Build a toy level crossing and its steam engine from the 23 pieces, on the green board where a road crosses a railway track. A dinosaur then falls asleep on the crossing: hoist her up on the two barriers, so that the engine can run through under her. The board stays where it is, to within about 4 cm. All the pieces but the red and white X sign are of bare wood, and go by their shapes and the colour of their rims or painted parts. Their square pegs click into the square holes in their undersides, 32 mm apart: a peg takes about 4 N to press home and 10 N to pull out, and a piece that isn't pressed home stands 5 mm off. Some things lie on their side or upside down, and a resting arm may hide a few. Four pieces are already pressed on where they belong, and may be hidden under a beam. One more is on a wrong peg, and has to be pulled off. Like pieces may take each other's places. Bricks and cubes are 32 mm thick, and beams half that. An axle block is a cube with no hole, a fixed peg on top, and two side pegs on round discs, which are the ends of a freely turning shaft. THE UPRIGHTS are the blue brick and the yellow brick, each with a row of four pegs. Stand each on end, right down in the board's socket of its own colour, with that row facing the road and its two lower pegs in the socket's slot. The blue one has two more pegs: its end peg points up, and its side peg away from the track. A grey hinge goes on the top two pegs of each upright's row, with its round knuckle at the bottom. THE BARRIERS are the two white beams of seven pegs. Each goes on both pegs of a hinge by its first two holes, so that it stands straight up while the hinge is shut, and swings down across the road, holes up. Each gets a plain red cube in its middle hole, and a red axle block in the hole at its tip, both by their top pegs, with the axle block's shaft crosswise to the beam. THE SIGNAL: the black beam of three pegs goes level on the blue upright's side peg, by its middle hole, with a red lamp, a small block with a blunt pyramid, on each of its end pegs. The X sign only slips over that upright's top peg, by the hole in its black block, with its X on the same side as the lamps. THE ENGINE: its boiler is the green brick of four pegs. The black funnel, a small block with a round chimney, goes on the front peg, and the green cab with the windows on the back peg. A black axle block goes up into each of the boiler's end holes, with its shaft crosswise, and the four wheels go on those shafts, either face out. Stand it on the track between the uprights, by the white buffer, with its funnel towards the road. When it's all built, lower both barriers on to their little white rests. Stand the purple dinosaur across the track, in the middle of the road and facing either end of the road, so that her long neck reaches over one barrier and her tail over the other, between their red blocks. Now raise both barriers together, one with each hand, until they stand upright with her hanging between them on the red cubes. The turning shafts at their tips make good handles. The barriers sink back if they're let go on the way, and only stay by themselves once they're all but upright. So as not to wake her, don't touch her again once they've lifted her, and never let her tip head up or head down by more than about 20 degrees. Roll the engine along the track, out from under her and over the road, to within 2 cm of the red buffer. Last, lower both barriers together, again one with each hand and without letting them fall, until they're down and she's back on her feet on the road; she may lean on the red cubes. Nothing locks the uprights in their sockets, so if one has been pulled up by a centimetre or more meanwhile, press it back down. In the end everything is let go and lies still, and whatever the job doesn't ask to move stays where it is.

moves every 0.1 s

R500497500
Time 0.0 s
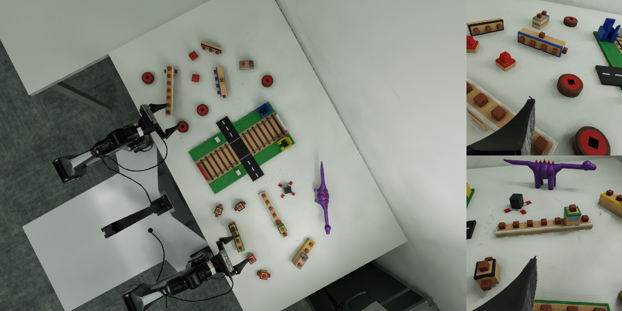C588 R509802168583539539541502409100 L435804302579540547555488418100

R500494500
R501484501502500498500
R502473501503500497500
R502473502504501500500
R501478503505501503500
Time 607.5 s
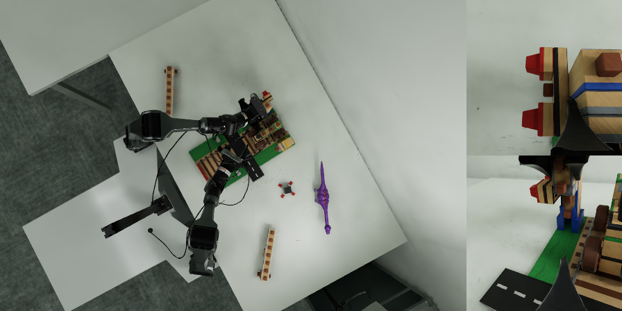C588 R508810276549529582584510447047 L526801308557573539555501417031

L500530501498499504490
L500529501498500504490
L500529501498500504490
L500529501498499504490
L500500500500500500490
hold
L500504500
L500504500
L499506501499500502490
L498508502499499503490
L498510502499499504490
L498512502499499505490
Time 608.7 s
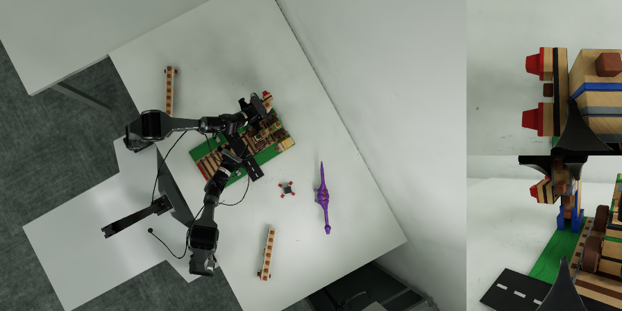C588 R508810276549529582584510447047 L526801308557573538555500416031

L497514502499499505490
L497515503499498506490
L497515501499498506490
L497516499499498506490
L498513497500498505490
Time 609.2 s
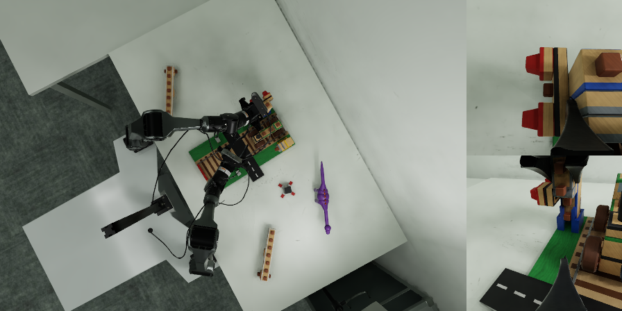C588 R508810276549529582584510447047 L527802308555575537555501417031

L499512496500499505490
L498514498500498504490
L497516500500499504490
L497519500500499504490
L497521500500499504490
L497524501500499504490
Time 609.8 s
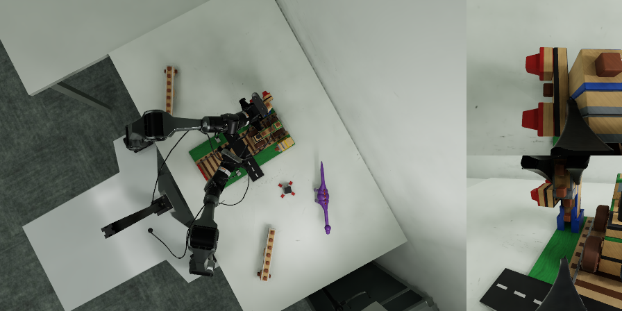C588 R508810276549529582584510447047 L527803308555575537555501417031

L497526500500499504490
L497526500500499504490
L497526500499499504490
L497523500499499504490
L497520500499499504490
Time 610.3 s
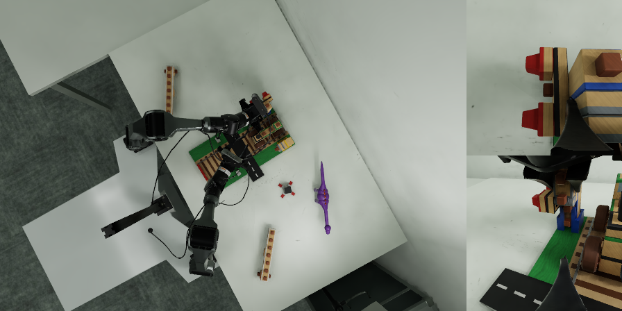C588 R508810276549529582584510447047 L527806308555575537555501416031

L496520500500499504490
L497520500500499504490
L497519500500499504490
L497518500499499504490
L497516500499499504490
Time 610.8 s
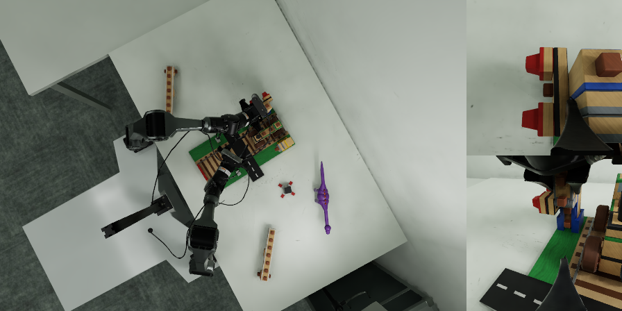C588 R508810276549529582584510447047 L527806308555575537555501416031

L497515500500499503490
L497514500500499503490
L497513500499499503490
L497512500499499503490
L497511500499499503490
L497511501499499503490
L497511501499499503490
L497511500499499503490
L497511501499499503490
L497511500499499503490
L497511501499499503490
L497511501499499503490
L497511501499499503490
L497511501499499503490
L498508501
L498505501500499502490
L499503501
L499502502
L499502501500499501514
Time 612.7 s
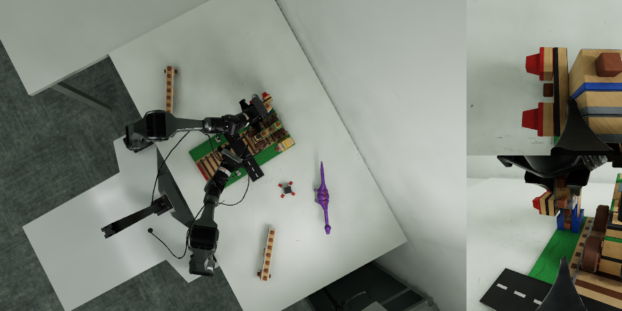C588 R508810276549529582584510447047 L527807308554575538555502417032

L499502501500500501508
L499502501500500501506
L499496501
L499494501
L500494501
R497489503501498501500 L492486495
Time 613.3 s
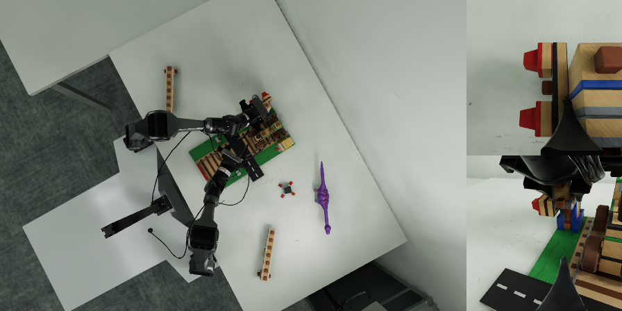C588 R508810276549529582584510447047 L527809308553576538555503417039

R493478505502495502500 L485478489
R495472504500494507500 L480470486
R499471502498493512500 L479465484
R506481497494495516507 L485473488
R510491493491496517507 L491483493
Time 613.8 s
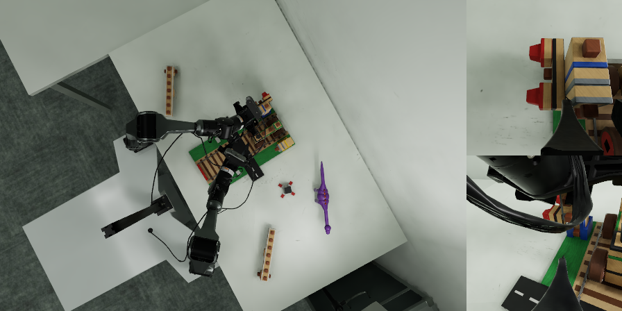C588 R508801277540536584585520452052 L521801304553576538556502417039

R515499489489499517500 L495492497
R518504486487501517500 L497494498
R522505482486503517500 L497494498
R525506479485504516500 L498493498
R527507476484505516500 L498494498
